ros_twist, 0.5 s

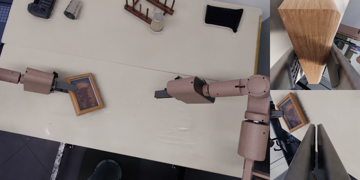R 535 -197 162, -11 71 -70, -4 -70 -71, 2. L 498 155 70, 4 -89 -45, 27 -42 87, 28. Camera 410 -137 895, 17 4 -99, 20 -98 -1

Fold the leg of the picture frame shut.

right_twist: {linear: {x: 0.000, y: 0.000, z: 0.000}, angular: {x: 0.00, y: 0.00, z: 0.00}}
right_gripper: {position: 0.001}
left_twist: {linear: {x: -0.002, y: 0.006, z: -0.008}, angular: {x: -0.06, y: -0.04, z: 0.00}}
left_gripper: {position: 0.000}
